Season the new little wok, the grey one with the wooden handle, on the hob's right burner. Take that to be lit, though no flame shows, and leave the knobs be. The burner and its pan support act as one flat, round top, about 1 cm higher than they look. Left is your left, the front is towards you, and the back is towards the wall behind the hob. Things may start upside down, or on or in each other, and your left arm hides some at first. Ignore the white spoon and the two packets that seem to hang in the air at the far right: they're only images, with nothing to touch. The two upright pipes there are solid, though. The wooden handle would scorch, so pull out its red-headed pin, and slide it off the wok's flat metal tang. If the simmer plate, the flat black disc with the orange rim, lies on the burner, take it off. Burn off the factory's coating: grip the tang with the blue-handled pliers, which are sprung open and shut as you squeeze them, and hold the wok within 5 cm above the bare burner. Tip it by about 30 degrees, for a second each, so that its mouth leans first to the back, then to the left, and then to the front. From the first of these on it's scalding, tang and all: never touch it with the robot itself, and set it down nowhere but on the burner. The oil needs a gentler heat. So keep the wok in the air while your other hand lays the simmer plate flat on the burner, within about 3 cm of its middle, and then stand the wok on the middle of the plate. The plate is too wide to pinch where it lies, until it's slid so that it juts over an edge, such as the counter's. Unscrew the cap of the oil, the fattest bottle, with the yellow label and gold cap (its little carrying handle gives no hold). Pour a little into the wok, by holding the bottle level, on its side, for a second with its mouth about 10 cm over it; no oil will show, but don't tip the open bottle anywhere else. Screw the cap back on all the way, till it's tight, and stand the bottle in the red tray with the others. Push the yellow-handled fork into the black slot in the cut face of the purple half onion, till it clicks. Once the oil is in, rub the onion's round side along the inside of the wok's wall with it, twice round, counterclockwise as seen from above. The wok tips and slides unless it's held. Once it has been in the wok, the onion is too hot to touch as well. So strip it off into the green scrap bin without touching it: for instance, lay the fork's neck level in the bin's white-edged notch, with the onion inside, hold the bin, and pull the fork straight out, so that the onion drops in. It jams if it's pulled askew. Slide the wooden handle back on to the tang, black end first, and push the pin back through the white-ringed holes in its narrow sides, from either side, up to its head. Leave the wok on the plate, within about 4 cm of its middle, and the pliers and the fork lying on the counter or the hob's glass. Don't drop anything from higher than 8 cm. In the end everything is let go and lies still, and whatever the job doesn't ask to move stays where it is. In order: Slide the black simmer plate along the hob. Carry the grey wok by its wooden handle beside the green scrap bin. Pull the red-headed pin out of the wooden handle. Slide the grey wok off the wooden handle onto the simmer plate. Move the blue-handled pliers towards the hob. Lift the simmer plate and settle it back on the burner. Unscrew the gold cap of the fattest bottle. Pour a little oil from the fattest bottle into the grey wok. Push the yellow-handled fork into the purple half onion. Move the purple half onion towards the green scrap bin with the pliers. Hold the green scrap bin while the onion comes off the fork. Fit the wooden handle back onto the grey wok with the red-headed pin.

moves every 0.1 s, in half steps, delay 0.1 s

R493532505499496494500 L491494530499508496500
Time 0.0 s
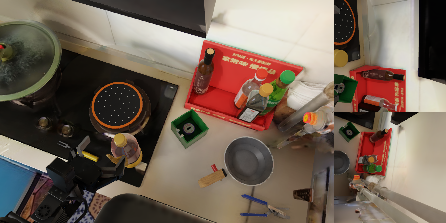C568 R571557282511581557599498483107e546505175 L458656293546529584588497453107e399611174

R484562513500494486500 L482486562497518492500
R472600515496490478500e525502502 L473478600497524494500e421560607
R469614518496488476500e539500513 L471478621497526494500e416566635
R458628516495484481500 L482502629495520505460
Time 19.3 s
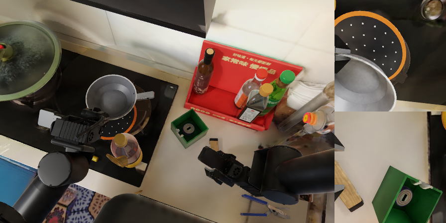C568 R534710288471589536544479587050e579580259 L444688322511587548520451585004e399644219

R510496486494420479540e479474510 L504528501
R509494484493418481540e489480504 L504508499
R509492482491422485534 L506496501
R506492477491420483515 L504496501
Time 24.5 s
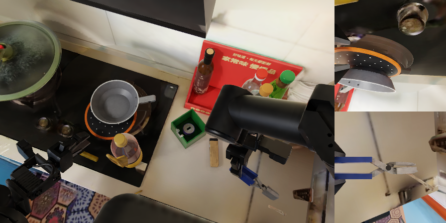C568 R552693282514588455439472426031e563586266 L426700308554541573518409537031e383625202

R435464601505540526490 L504524513529506493500
R425466594512536532490 L501514508513502496500
R416470588517534538490 L500510502
R419464592525530538490
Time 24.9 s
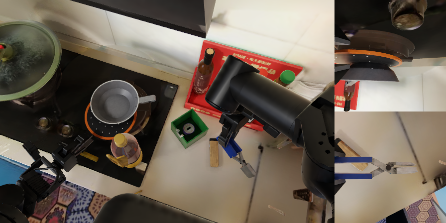C568 R541685303487591460428463441031e559593266 L427703311559525577516403520031e386631207

R412464589530530541490 L498504498
R419460592532528541490e518488499 L498504498
R423458593532528541490e520490497 L498504498
R435458595535534538490 L498504498
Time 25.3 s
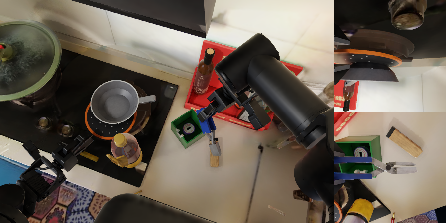C568 R523678321456588484429455447031e561596265 L427703311559525577515403520031e386631207

R433460593536538544490 L498502498
R444470575531544547490 L500502498
R456478563529548548490e566568448 L499502496
R481490544522552547490e573580428 L499502496
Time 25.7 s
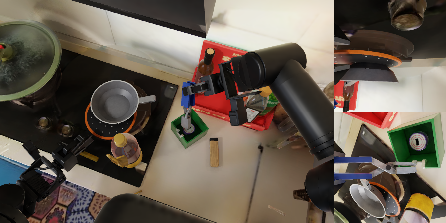C568 R511670340433571522429446455031e570603259 L427703311559525577515403520031e386631207

R505504526517554542490 L500502498
R517514507514558542490 L498504498
R523518494512560543490 L498504498
R532524484507560541490e522584393
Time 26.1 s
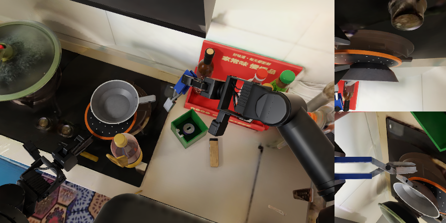C568 R512669347432544559433431474031e581621242 L427703311559526577515403520031e386631207

R533526482507558541490e503572404
R529526483506550533490
R521526482504546532490
R494518491503528520528
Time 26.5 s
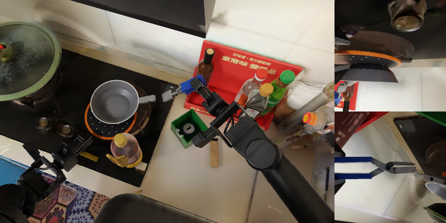C568 R519672346453524585446416494031e581635225 L427703311558526577515403521031e386631207

R466520490500510510528
R473508499501502504524e487504506
R490502500500500500506e499496508
hold
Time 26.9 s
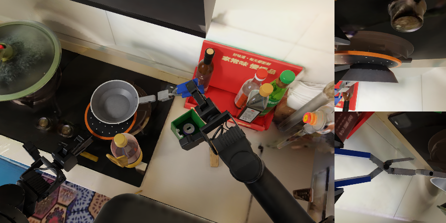C568 R516675344459520589452412498059e576640221 L427703311558526577515403521031e386631207

R503496504
R500496502
hold
hold
R498496502
R498496502
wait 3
R491504495501502506500
R483510493502504510500
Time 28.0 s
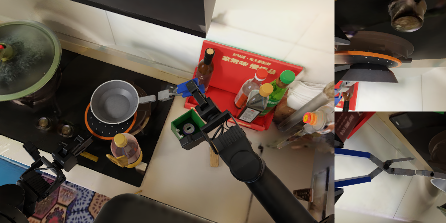C568 R516675345459520589452412498060e576640222 L427703311558526577515403521031e386631207

R476516492499504508500
R475514494
R473512497
R473512497
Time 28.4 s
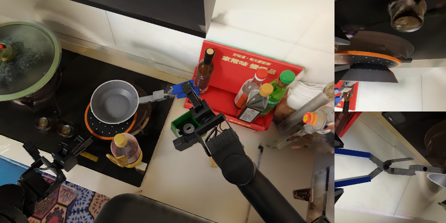C568 R512676344460518590456410498060e572642221 L427703311558526577515403521031e386631207

R475512496
R477510496
R487510496500500502489e497498509
R497510496499500506489e505496505
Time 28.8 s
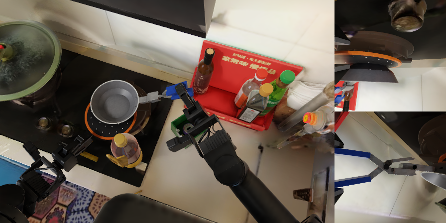C568 R507678343460518590456410498059e570643222 L427703311558526577515403521031e386631207

R506508497499500508481
R510508498500500510486
R510512496500500512460
R510514496498500514460
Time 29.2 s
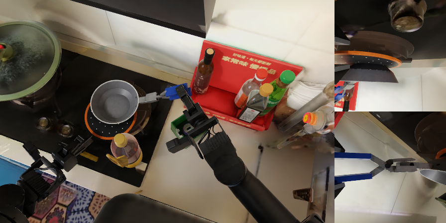C568 R507679343459515590462407498039e570642222 L427703311558526577515403521031e386631207

R506512497498500511465
R502502500501502506465
R500478502503502504465
R498458502e523488504
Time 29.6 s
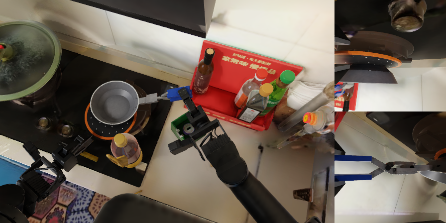C568 R508682342458514590467406500036e570643221 L427703311558526577515403521031e386631207

R500442502e532484507
R501440504
R498444502
R498448502
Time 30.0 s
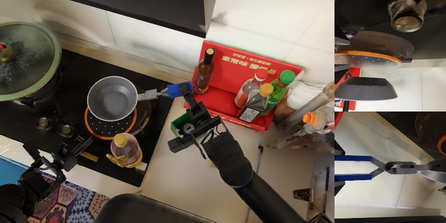C568 R508673342458514590468405500036e574641222 L427703311558526577515403521031e386631207

R501464504
R503480504
R505492503
R503494504
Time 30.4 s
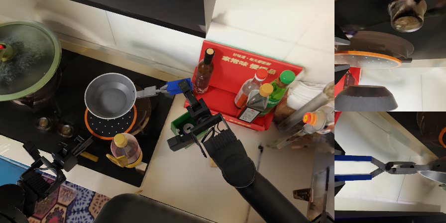C568 R508669342458514590468405499036e576640221 L427703311558526577515403521031e386631207

R501492504
R501492504
R501492504
R501492504
R501492504
R500494502
R500496502
hold
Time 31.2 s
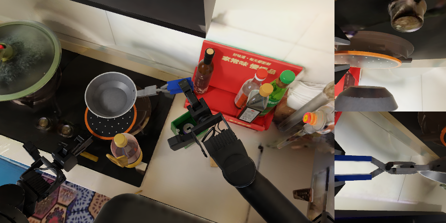C568 R508668342458513590468405499036e576640222 L427703311558526577515403521031e386631207

hold
L510504512
L523510526
L529510536
L529510538
L516506524502500500470
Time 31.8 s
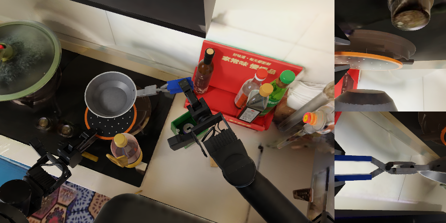C568 R508668342458513590468405499036e576640222 L431706315559526577515404521031e388634210

L508500511502500500470
L500500502500500502480
L500504500498500502491
L500504500500500502491
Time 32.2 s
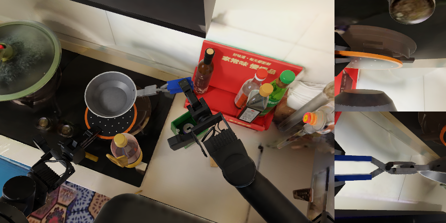C568 R508668342458513590468405499036e576640222 L432706317559525577515403520011e389635212

L500504498500500502491
L500504498
L500504498
L495488495509500492491
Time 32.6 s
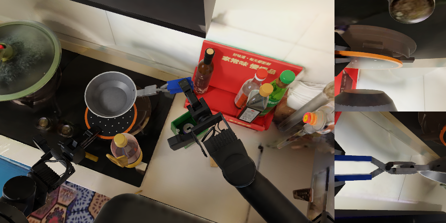C568 R508668342458513590468405499036e576640222 L433706317559525577515403520011e389635212

L492470489518500487491
L484470480520500486492
L479472473518500487494
L465484462509498492500
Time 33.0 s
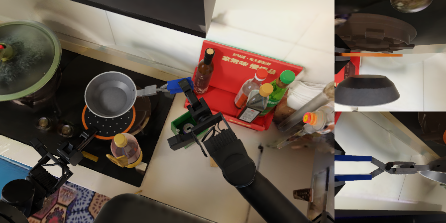C568 R508668342458513590468405499036e576640222 L431700314561510579506401508005e388635210

L456486455
L433486463500486500500
L415482478502476500496
L404482486504470499496
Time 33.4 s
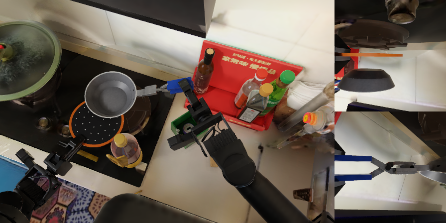C568 R508668342458513590468405499036e576640222 L420698307556507583504400506005e387631205

L403482491504468497496
L403482491504472497496e511494472
L405484488506478499496e505494483
R504514501486502502490 L420490482506504499496
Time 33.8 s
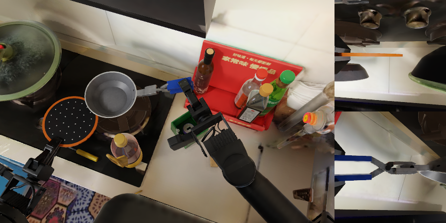C568 R508668342458513590468405499036e576640222 L401695305539505592501400504005e387628200

R507526505473506507490 L441496476506528497496
R509532505465508508490 L456500483504536501496
R509536505461510509490 L472500491504532501496
R509538503459510509490 L490498500502518500496
